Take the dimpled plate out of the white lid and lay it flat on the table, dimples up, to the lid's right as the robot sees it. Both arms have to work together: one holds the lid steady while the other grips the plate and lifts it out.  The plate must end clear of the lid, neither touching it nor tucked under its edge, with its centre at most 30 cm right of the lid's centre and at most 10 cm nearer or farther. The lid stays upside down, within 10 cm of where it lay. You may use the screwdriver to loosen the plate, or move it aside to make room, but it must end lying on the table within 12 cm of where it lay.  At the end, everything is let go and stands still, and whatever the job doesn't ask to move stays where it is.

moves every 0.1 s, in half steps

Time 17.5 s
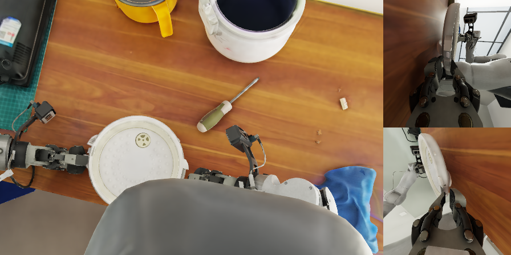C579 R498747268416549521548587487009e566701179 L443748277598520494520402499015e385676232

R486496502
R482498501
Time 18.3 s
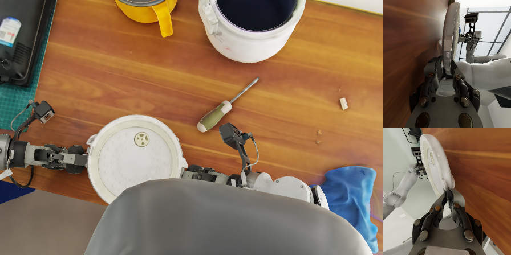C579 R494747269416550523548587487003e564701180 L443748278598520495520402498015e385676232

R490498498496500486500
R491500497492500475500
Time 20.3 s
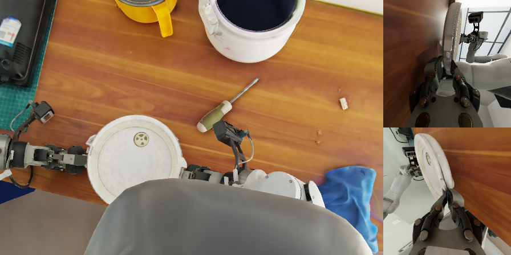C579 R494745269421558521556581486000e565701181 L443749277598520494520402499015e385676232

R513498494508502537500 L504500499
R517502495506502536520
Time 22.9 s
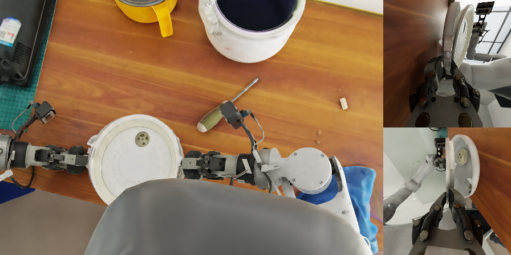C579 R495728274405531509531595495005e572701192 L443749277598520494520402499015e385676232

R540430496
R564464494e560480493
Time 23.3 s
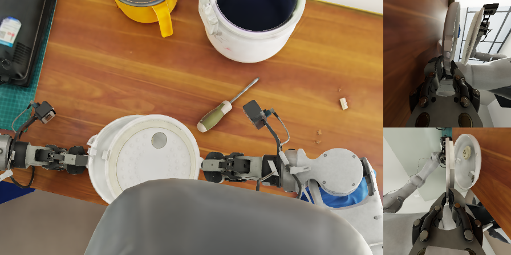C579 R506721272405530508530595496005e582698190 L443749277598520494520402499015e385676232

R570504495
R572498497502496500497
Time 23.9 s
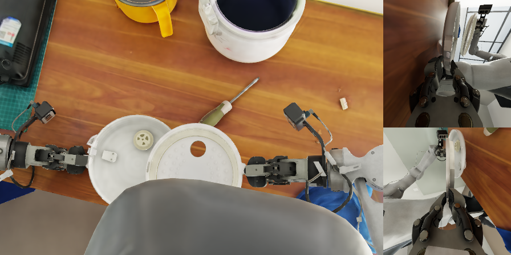C579 R527722269405530501530595498005e596690192 L443749277598520494520402499015e385676232

R569502501502494500497e541468516
R573502503502492500497e544464523
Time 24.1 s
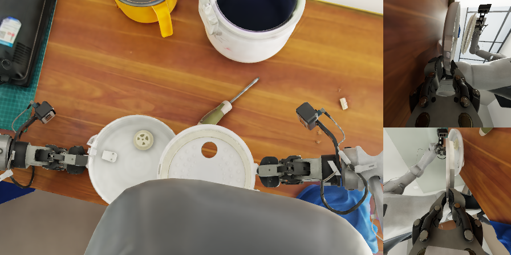C579 R533722269405530498530596500005e599688194 L443749277598520494520402499015e385676232

R571508501499492496497
R564516510500488498497
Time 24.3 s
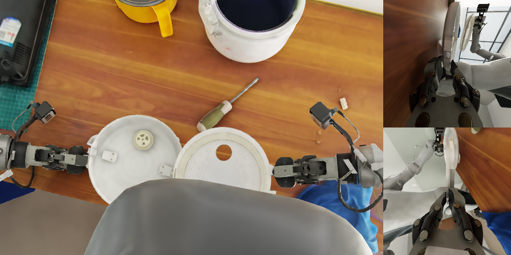C579 R540723269405531494531595501005e603684197 L443749277598520494520402499015e385676232

R563522516500482500497
R558524519500484498497e550428587
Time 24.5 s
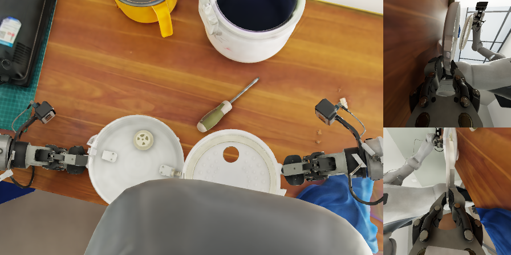C579 R545725270405529488529596503005e606680205 L443749277598520494520402499015e385676232

R542542526499484496497
R521560531499482496497
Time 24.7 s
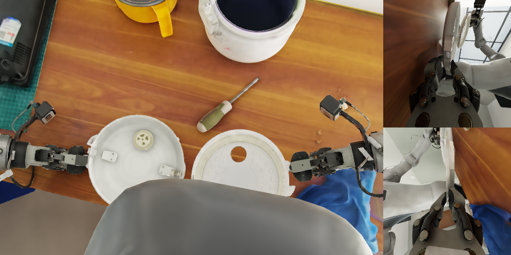C579 R549730272406529483528596504005e608674215 L443749277598520494520402499015e385676232

R508566535499480496497
R504560526501486494497
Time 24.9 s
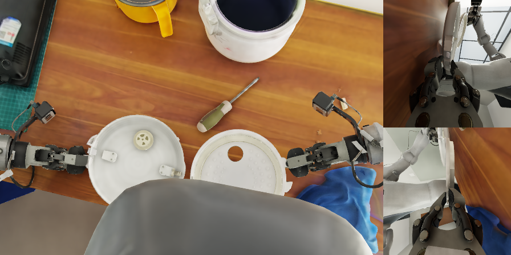C579 R548735274406527479526596505005e605670227 L443749277598520494520402499015e385676232

R511566517503492491497e447470599
R518560511504494485497e458492557
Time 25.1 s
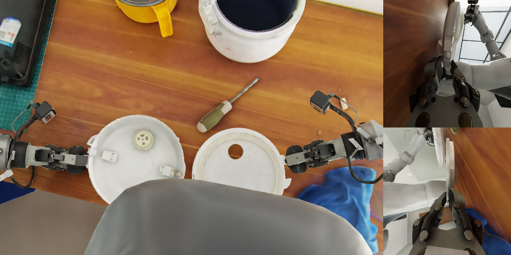C579 R549741276407530478529595507005e601667235 L443749277598520494520402499015e385676232

R519552503503494479497
R511542504503498483497
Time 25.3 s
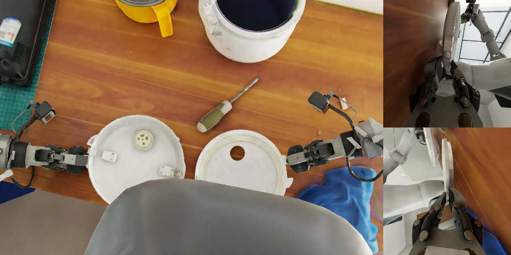C579 R551746277410536477536593508006e599667237 L443749277598520494520402499015e385676232

R510540500502498486496
R506528499502498490496
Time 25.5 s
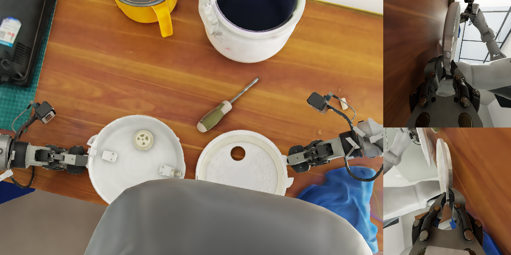C579 R552750277411541478540591509007e598668238 L443749277598520494520402499015e385676232

R504524499503500491495
R504522497
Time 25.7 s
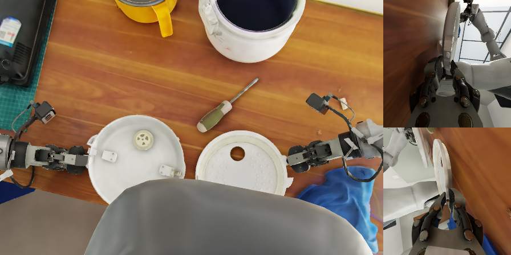C579 R552752277412543478542590510007e597668238 L443749277598520494520402499015e385676232

R504520497499498496495
R504518497499498496494
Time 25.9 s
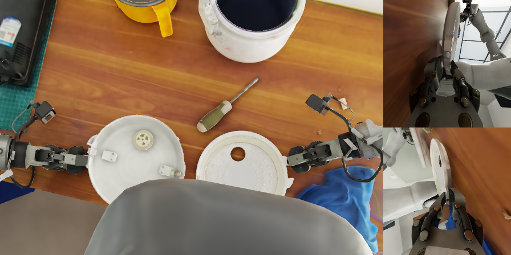C579 R553753277413544478543590510007e596669238 L443749277598520494520402499015e385676232

R500512500
R500512498
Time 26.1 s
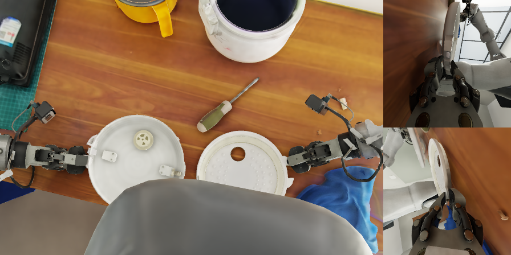C579 R553754277413545478543590510007e595670239 L443749277598520494520402499015e385676232

R500514498e489516496
R500516498
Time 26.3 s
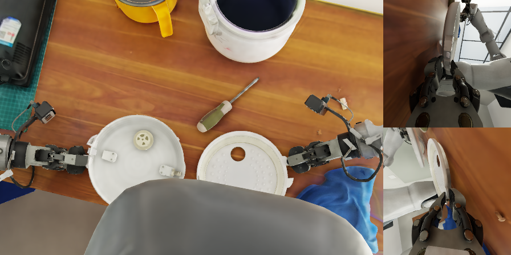C579 R553755277413545477543589510008e594672238 L443749277598520494520402499015e385676232

R500512498
R500506498
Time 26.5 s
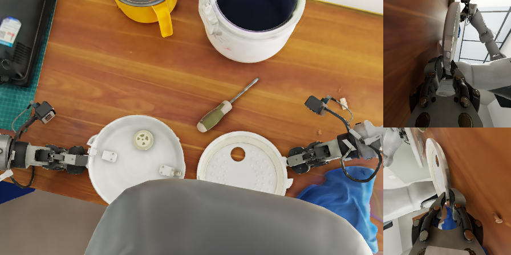C579 R553756277413545477544589510008e592673238 L443749277598520494520402499015e385676232

hold
hold
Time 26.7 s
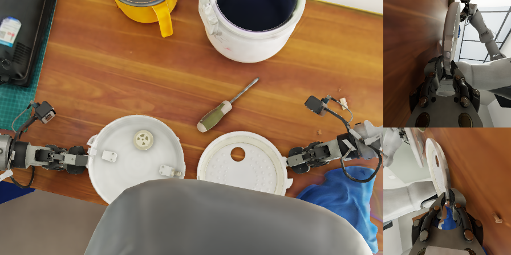C579 R553756277413545477544589510008e592673238 L443749277598520494520402499015e385676232

hold
R498502500500500500514 L500500500500500500516
R498502500500500500507 L500500500500500500516
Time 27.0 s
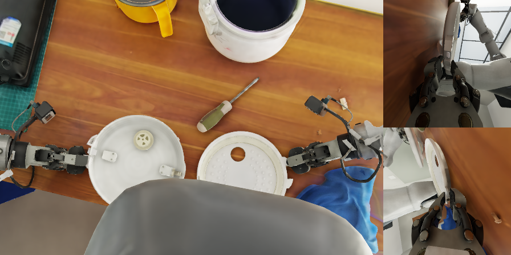C579 R553757277413545477544589510013e592673238 L443749277598520494520402499021e385676232

L500500500500500500513
hold
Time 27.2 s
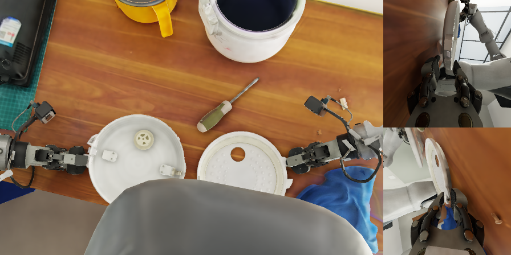C579 R553757277413545477544589510015e592673238 L443749277598520494520402499029e385676232

hold
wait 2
R512494502 L488496502
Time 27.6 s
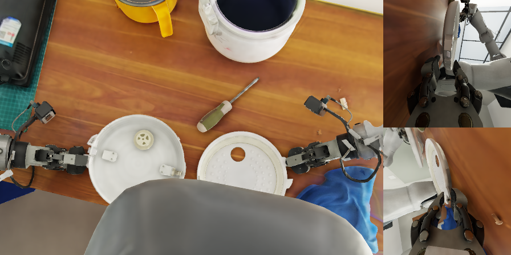C579 R553757277413545477543590510015e592673239 L443749277598520494520402499029e385676232

R523488505 L476494502
R530474510 L466484503500500502505
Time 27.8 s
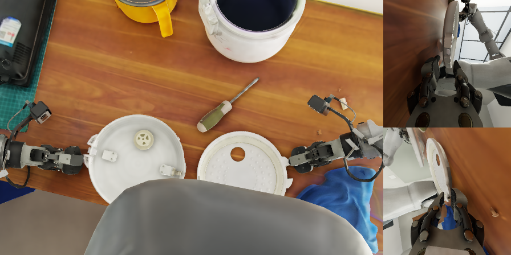C579 R555755277413544478543590510015e593672239 L440748277598520494520402499030e384675232

R534464509 L466472505500500500505
R532440509500500498509 L472446502500500500509
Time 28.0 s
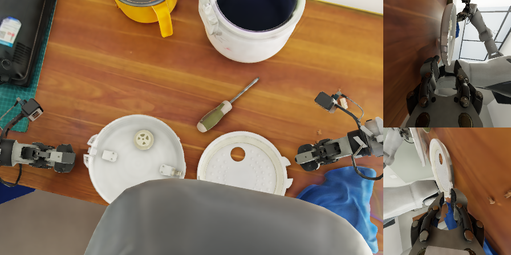C579 R558751278413545477544589510016e597668239 L437744278598520495520402499034e381672232

R527420506500500498509 L478428499500500500507
R519444505502500500506e547460478 L485452496
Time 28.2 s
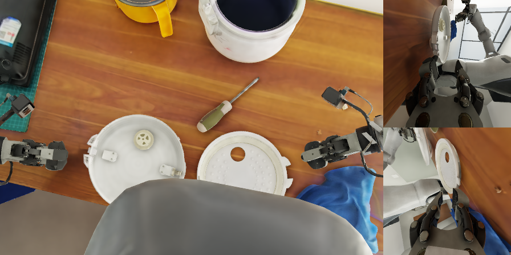C579 R560744279414545477544589510022e602662238 L434737279598520495520402498039e377667231

R512478502e518492485 L497486494
L503498495
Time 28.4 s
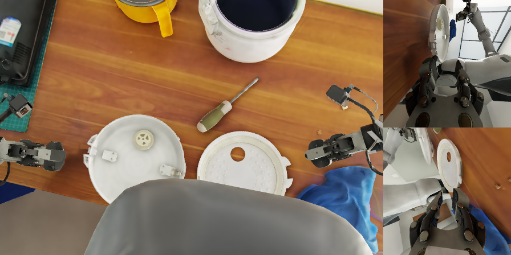C579 R561742279414545477544589511023e604661236 L434736278598520494520402498039e376666230

hold
hold
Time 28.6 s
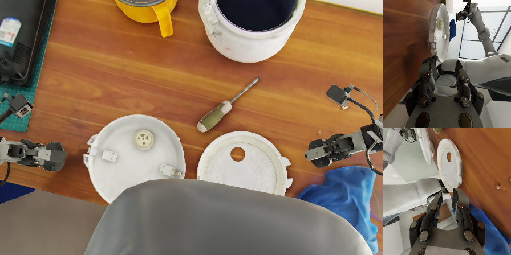C579 R561742279414545478544589511023e604661236 L434736278598520494520402498039e376665230

hold
hold
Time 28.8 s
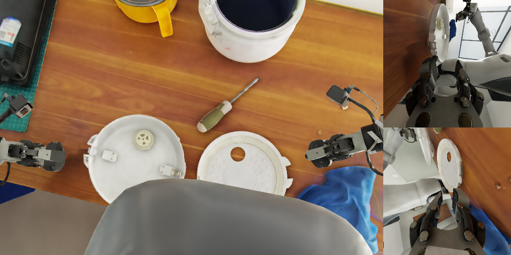C579 R561742279414545478544589511023e604661236 L434736278598520494520402498039e376665230

hold
hold
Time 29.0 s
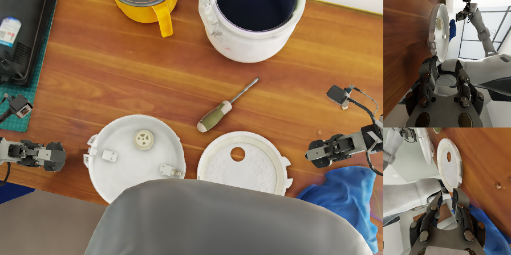C579 R561742279414545478544589511023e604661236 L434736278598520494520402498039e376665230

hold
hold
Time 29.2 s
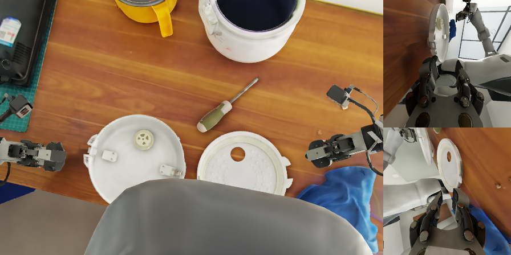C579 R561742279414545478544589510023e604661236 L434736278598520494520402498039e376665230

hold
hold
